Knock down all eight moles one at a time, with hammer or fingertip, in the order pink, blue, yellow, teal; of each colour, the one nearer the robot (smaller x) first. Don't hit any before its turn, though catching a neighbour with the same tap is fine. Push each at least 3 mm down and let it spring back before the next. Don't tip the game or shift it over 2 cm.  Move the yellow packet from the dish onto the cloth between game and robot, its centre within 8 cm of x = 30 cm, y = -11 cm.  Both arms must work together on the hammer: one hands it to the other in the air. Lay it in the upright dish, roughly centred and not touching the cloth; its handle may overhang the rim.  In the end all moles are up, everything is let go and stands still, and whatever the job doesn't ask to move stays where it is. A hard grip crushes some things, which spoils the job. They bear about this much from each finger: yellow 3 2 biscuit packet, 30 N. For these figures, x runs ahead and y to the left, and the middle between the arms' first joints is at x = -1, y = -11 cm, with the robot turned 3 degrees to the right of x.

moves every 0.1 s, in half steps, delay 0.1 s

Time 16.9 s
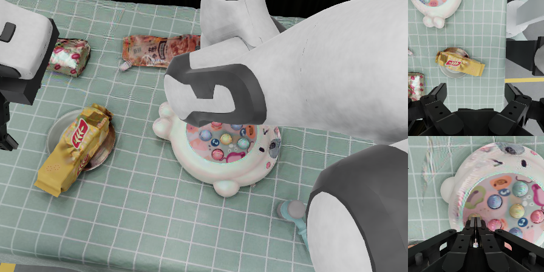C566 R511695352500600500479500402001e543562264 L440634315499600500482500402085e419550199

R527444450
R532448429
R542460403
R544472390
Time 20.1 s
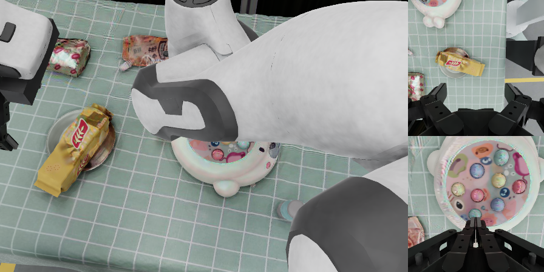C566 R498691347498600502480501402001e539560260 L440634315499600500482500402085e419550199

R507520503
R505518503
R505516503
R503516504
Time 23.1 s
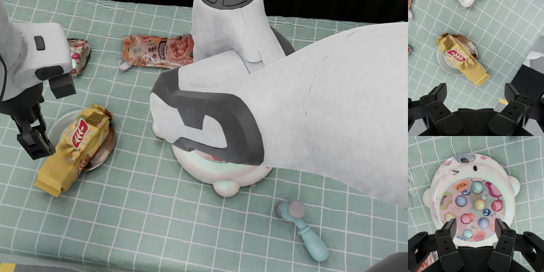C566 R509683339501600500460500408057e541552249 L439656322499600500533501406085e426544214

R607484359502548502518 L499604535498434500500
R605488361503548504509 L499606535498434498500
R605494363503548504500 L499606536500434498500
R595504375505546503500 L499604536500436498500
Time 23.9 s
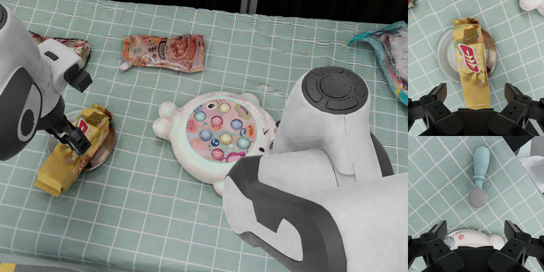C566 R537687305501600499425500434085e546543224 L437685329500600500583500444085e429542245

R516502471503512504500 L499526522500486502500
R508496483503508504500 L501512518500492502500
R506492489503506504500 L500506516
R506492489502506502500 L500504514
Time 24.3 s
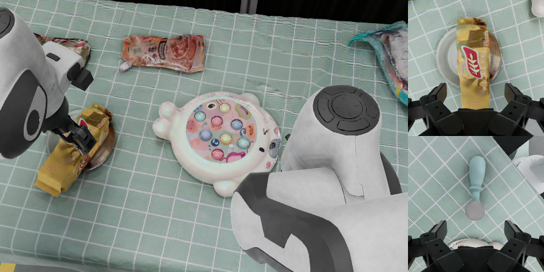C566 R539688302501600499422500438085e546542223 L437688330500600499587499451085e429543251

R506494489 L498506512
R504494489 L499506510
R503496492 L499506506
R501498494 L501504504
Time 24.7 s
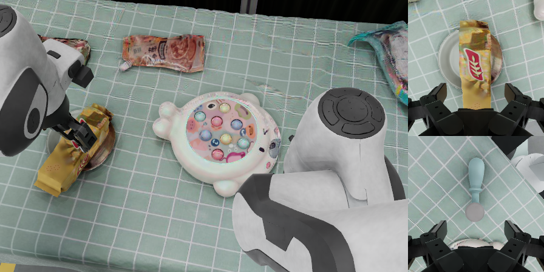C566 R540688301500600500420500440085e546542221 L437689332500600500588500452085e429543252

hold
hold
hold
hold
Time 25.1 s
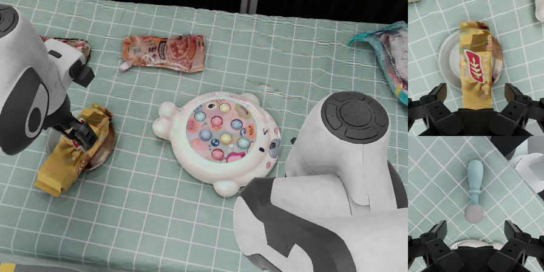C566 R540687300500600500420500440085e546542220 L437689332500600500588500452085e429544253

hold
hold
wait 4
R503520504500502502500 L500514498500498500500
R505540503500506502500 L499530496500494500500
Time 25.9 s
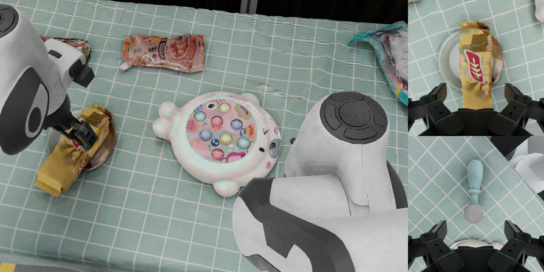C566 R540687300500600501420501440085e546542220 L437689332500600500588500452085e429544253

R505556503498506500500 L499542496
R504564499498506500500 L501550494
R502562500 L499548492
R500554500 L499542494
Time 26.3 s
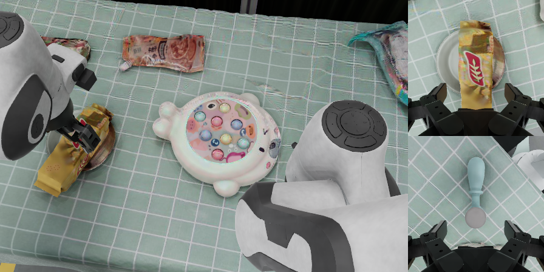C566 R541693300499600501419500441085e547543226 L438693332499600500589501453085e428545257

R500538502 L497532496
R499530504 L495526497
R499524506 L494522499
R499524506 L494522499
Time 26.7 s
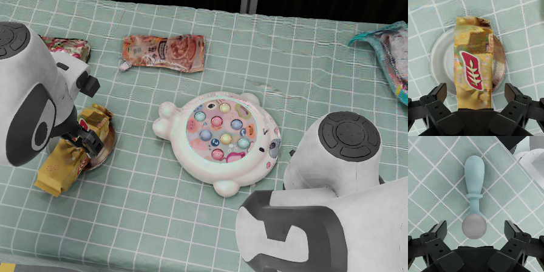C566 R541698300499600501419500442085e547545233 L438697332500600500589500454085e428546261

R501526508 L494522499
R501526508 L494524499
R503524508 L492522501
R503518508 L492518501
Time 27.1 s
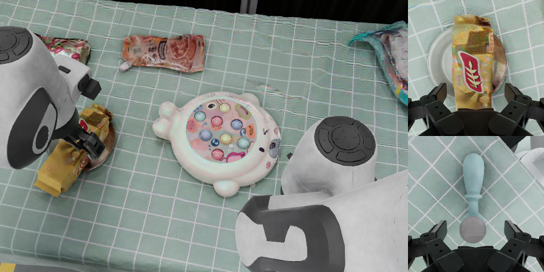C566 R540701300499600501419500442085e547546236 L438699331500600500589500454085e428547263

R503514508 L492512501
R503510508 L494508503
R503508508 L494506503
R503506508 L496506503
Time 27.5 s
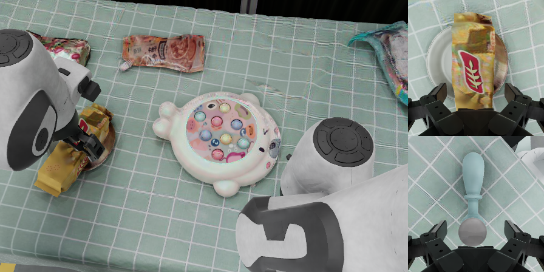C566 R540702300499600501419500442085e548546238 L438700331500600500589500454085e427547264

R505506507 L498506502
R503506506 L502504502
R501504504 L504502501
L504500499
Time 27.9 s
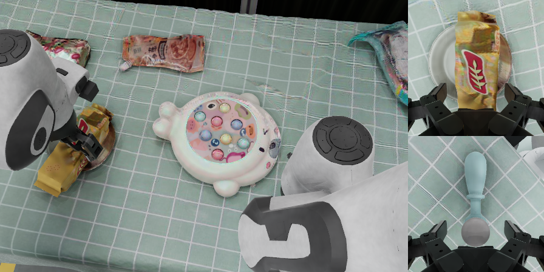C566 R541703300500600501418500443085e548547238 L437701332500600500589500454085e427548265

hold
hold
hold
hold
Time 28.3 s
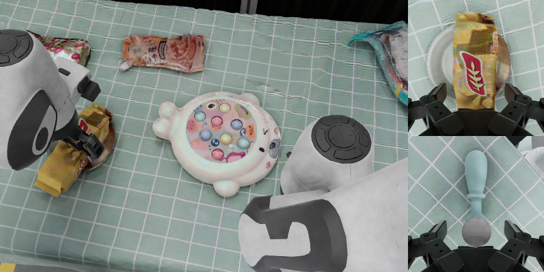C566 R541703301500600500418500443085e548547239 L438701332500600500589500454085e427548266

hold
hold
hold
hold
R502498498500500500460 L500498500500500500467
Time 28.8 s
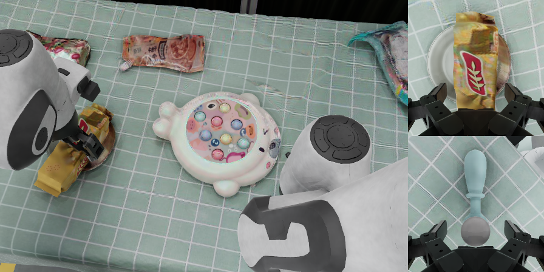C566 R541703301500600500418500443085e548547239 L437701332500600500589500454085e427548266

R502498498500500500460 L500498500500500500467
R500498498500500500460 L500498500500500500470
R500498498500500500460 L500498500500500500479
R500498498500500500460 L500498500500500500489
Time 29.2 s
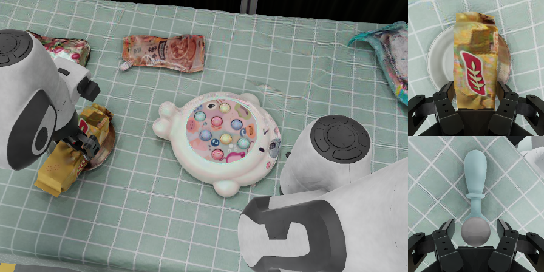C566 R541703301500600500418500443058e548547239 L437701332500600500589500454058e427548266

R500498498500500500460
R500498498500500500460
R500498498500500500465
R500498498500500500466
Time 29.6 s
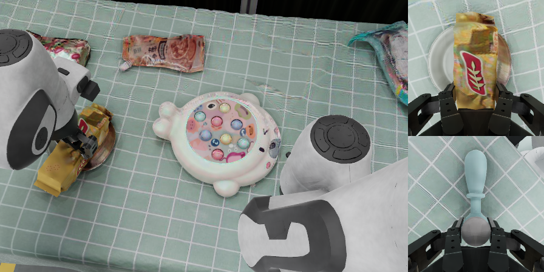C566 R541703301500600501418500443034e548547239 L437701332500600500589500454052e427548266

R500500498500500500466
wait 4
R500480498 L502482498
R500460498 L502464498
R500426498 L503434495
R497398494 L505408493
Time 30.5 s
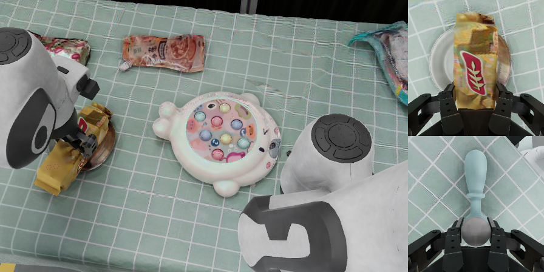C566 R541701301500600501418501443034e548546236 L437700332500600500589500455052e428547264

R489396494 L510404488
R480402491 L516410484
R482434487 L513438482
R488464486 L509466480
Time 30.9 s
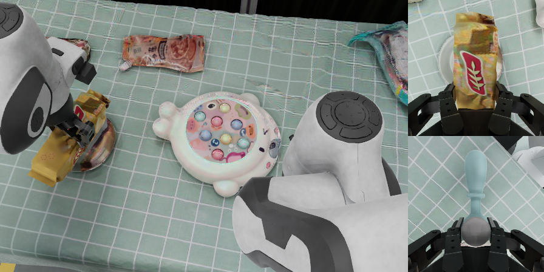C566 R539688302501600502417502444034e546543223 L439688333499600500590501456052e429544253

R496486484 L503488481
R498498486494498503490 L502498484
R499502490494498503490 L502502488
R499500492494498503490 L501500492
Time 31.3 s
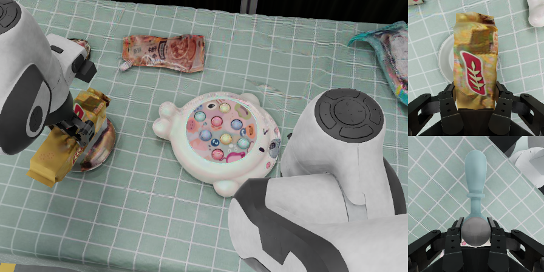C566 R538685301501600503418502443034e546542218 L440685331499600501589501455052e430543248

R497498496 L501498496
L500496500
R500496502 L498496500
R501496504 L498496500
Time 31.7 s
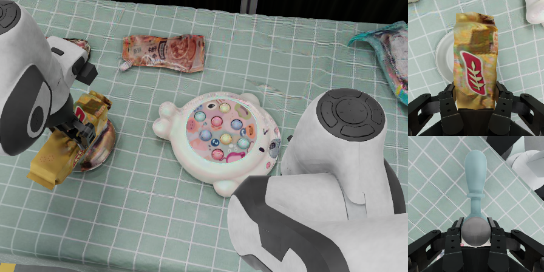C566 R538685300500600500418500443034e546542217 L440685330500600499589500454052e430543247

R503496506
R503498506
R503500504
hold
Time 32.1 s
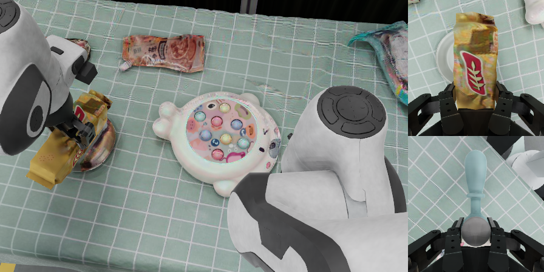C566 R538685300500600500418500443034e545542217 L440685330500600500589500454052e430542247

hold
hold
hold
hold
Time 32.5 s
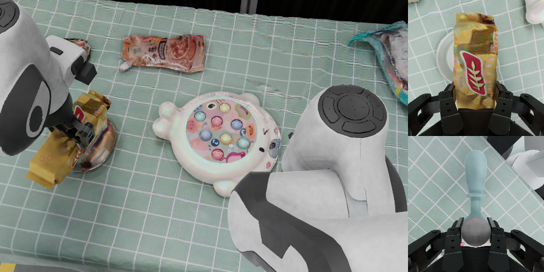C566 R538685300500600500418500443034e545542217 L440685330500600500589500454052e430542247

hold
R501500510500502502490 L517500489500514500500
R505500519501504504490 L533498479500526500500
R508496537499508506490 L559494463500544500500
R512496551499510510490 L580490450502556500500
R516496568500514512490 L594486440502564500500
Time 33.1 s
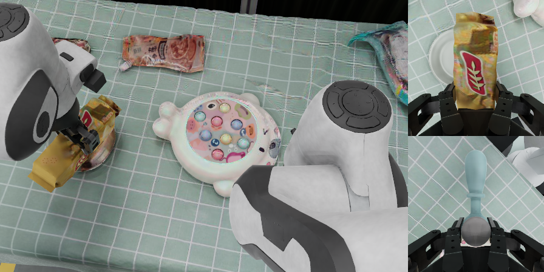C566 R539683303498600501417499445034e546542218 L444685328500600499582500442052e431542245

R518496580498516514490 L598486435502568500500
R521498590498518516490 L595486433502570500500
R520498596497518519490 L594488436502570500500
R520500594497518519490 L592490436502570500500
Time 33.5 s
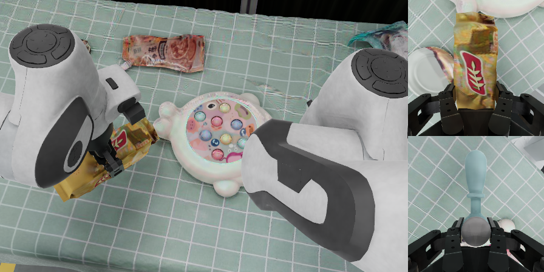C566 R541681313491600502413493452034e547543224 L458684319500600499557500418052e433542239

R519502590496518517490 L592492436500570500500
R518504578498514514490 L592496436500570500500
R514506569498512512490 L594498438500570498500
R510506555497510508490 L594500438500570498500
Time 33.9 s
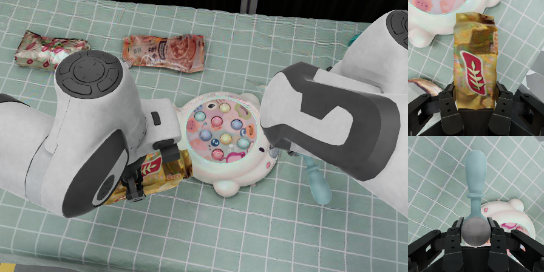C566 R544679325483599503410486459034e549544232 L472683310499600500525500403052e433542234

R508506543499508506490 L594502438500570498500
R506508529499506504490 L594514440500554500500
R505508518 L594526442500538498500
R505508509 L584552453500522498500
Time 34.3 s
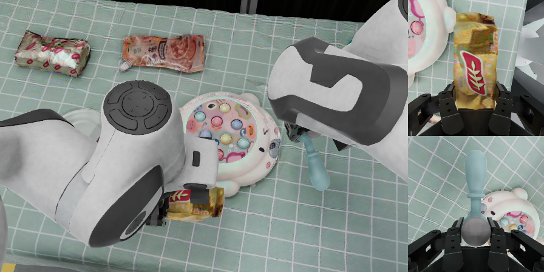C566 R544679330480598504409483462034e550546236 L484684300499600500493500400052e434542233

R505508507 L576576467499510496500
R505508505 L556588482
R503508506 L541594492
R501506504 L531582502
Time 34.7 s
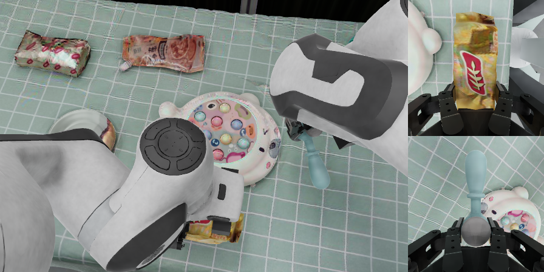C566 R545679331480598503409482463034e550546237 L492691294498600501484501401052e438543240

R498504502 L525566506
L522552511
L520540513
L518534512
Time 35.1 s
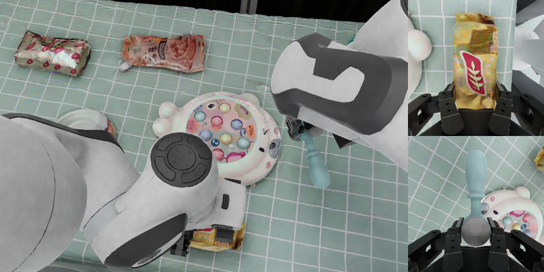C566 R545680331479598503409482464034e550546238 L493699293498600500484499401052e443545252

L518530510
L517526508
L519524505
L521520505
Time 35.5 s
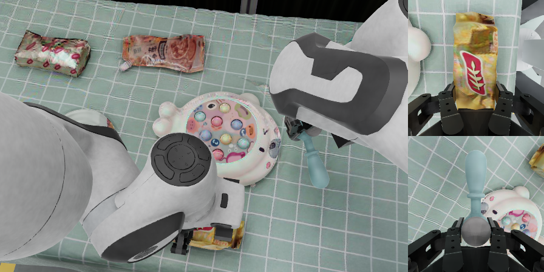C566 R545680331479598503409482463034e550546238 L493702294498600499485499401052e444546256

L521516503
L521514503
L519512503
L519512503
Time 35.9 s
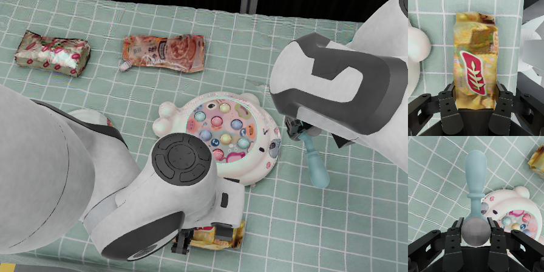C566 R545680331479598503409482463034e550546238 L493703294499600499485499401052e444547257

L516510502
L512508500
L506506499
hold
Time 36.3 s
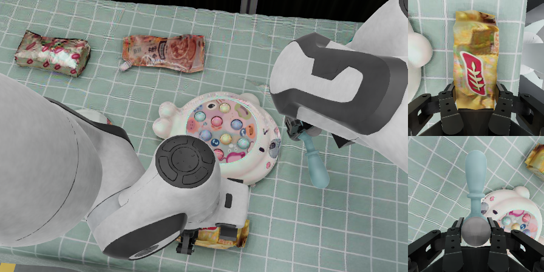C566 R545680331479598503409482463034e550546238 L495704294500600500486500401052e445548259

hold
hold
L500502498500500500531
L500502498500500500531
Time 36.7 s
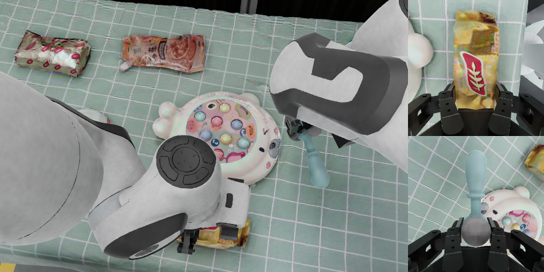C566 R545680331479598503409482463034e550546238 L495704294500600500486500401053e446548259

L498502498500500500529
L498498500500502500519
L498496502500502502510
L498494502
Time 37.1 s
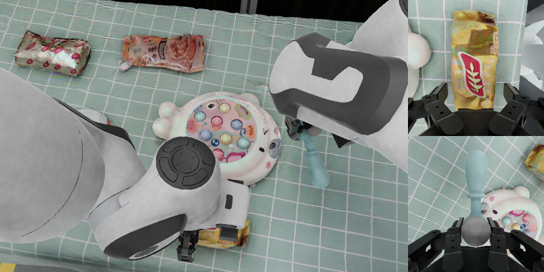C566 R545680332479598503409482463034e550546238 L495705294500600500486500401083e446548260

L498496502
L498496500
L496496501
L496496501
L496496501
L496496501
L496496501
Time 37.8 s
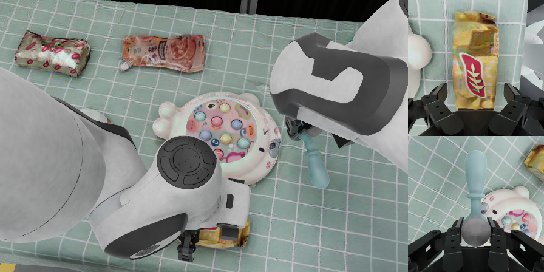C566 R545680331479598503409482463034e550546238 L496705294500600500486500401083e446548260

L498476500500500500492
L498458500500500500492
L498428500497494496494
L496406501495488493500
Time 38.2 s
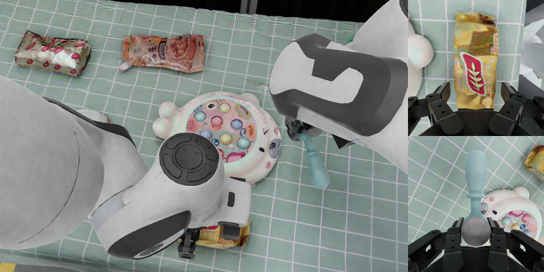C566 R545680331479598503409482463034e550546238 L496702294499600499486499401075e445547256

R484494502499502504490 L483394507490472485500
R466488505497506508490 L470390513485460480500
R435478510496512515490 L449402524480452477500
R409468513493516521490 L434414532478448475500
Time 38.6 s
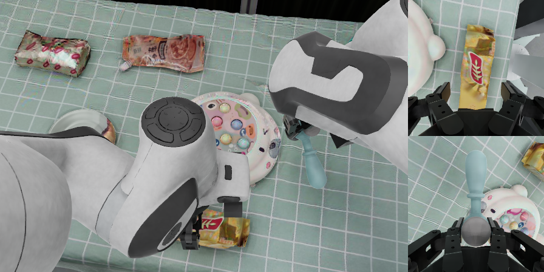C566 R543679331477597504408480465034e550546237 L496688295506599492501492400075e439543241

R386460519492520525490 L421436540476444473500
R372458523490522530490 L414452545476442471500
R366460526488524530490 L410462548474442472500
R364466526487526532490 L412468547474442472500
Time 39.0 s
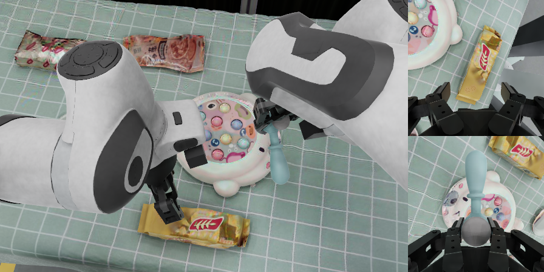C566 R527674333466594504409468474034e548546236 L486677301522596484526478406075e431542232

R363474528487526532490 L414470549474442472500
R363482530487526532490 L420468550473442470500
R361492533485526533490 L423466554475442469500
R360502535485526533490 L424464558475442469500
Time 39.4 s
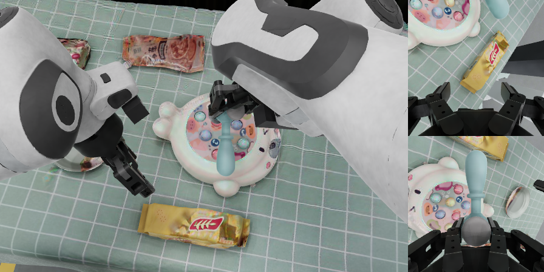C566 R507669335451587506413452486034e545546237 L473672308539590480547461421075e427542231

R360508537485526533490 L424464560475440469500
R360512541485526533490 L424466562473440470500
R373514543488524528490 L432470561472442474500
R385516543489524524490 L438476560472444476500
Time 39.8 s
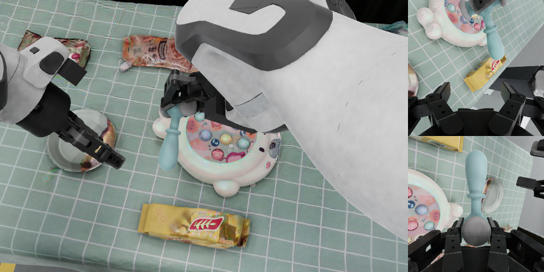C566 R486667337438578507422438499034e543548241 L462665315557580483559445441075e425542232

R411516541490520518490 L465486550477454479500
R431516537492516515490 L488496540479462483500
R456514533495512509490 L502504528484474488500
R476514530497508505490 L505508519489482494500
